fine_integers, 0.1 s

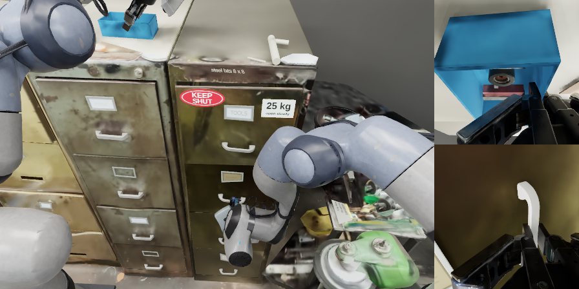R 513 4 870, 91 5 -41, -42 16 -89, 13. L 726 366 1497, 10 60 -79, -99 11 -4, 4. Camera -192 37 1828, 74 3 -67, 4 -100 0
51331,419,87040,-13896,15770,-8315,1320,72625,36600,149729,-17345,19003,5465,448

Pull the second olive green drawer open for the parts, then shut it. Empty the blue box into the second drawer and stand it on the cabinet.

45508,344,87341,-13893,15769,-8310,17,71562,36529,153115,-17069,19142,5336,9
